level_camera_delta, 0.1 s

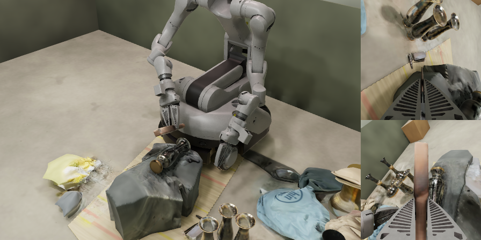R -33 1048 1474, 17 61 -78, -84 50 21, 27. L 179 1188 1366, -43 80 -42, -67 -60 -44, 5. Camera 1470, 0 56 83, 100 0 0

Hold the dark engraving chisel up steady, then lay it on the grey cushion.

R499503501502500506473 L492490498499499502497
